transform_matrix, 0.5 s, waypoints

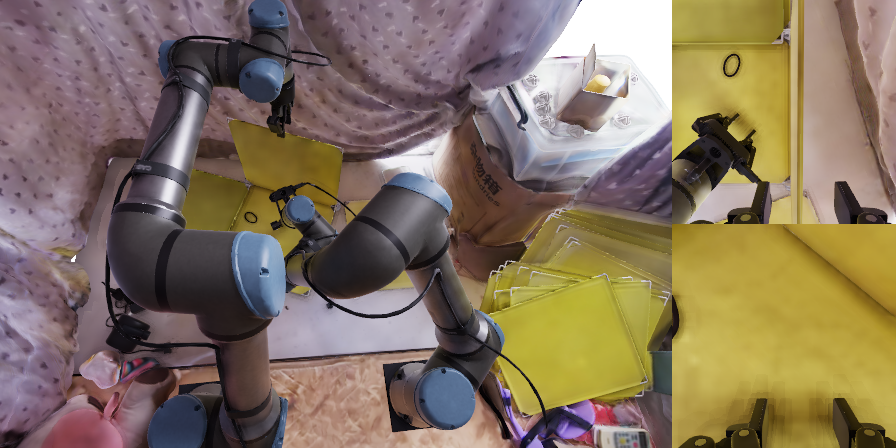R 577 58 33, 36 16 -92, 40 -92 0, 46. L 692 40 381, 0 1 -100, 94 -35 0, 45. Camera 64 -7 1098, 41 -8 -91, -9 -99 5
right matrix: 0.842 0.397 0.365 0.577 0.365 -0.918 0.156 0.058 0.397 0.002 -0.918 0.033; gripper: 0.046
left matrix: 0.352 0.936 0.000 0.692 0.936 -0.352 0.006 0.040 0.005 -0.002 -1.000 0.381; gripper: 0.045

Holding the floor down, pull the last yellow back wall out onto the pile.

right matrix: 0.843 0.397 0.362 0.577 0.366 -0.918 0.154 0.059 0.394 0.003 -0.919 0.028
left matrix: 0.351 0.936 0.000 0.691 0.936 -0.351 0.006 0.040 0.006 -0.003 -1.000 0.348; gripper: 0.040
